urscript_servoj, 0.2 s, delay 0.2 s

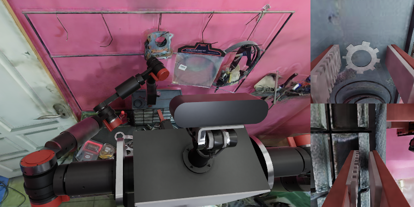R joints 101 -102 -147 -63 -112 47 25, 442 9 191, 95 26 17, -17 -3 99, 8. L joints -141 -112 144 -63 -31 108 28, 495 59 222, 0 0 -100, -100 0 0, 40. Torso joints 649. Base. Camera -68 134 1045, 55 -11 -83, -9 -99 6
servoj([1.7555, -1.7867, -2.5733, -1.0956, -1.9589, 0.8270, 0.4297]) # right
rq_move(225) # right
servoj([-2.4641, -1.9625, 2.5151, -1.0986, -0.5432, 1.8935, 0.4820]) # left
rq_move(111) # left
set_torso([0.649])
set_base([0.000, 0.000, 0.0000])

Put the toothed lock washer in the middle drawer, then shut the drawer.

servoj([1.6688, -1.7688, -2.6172, -1.1472, -1.9929, 0.8788, 0.4127]) # right
rq_move(255) # right
rq_move(108) # left
set_base([0.000, 0.000, -0.0003])
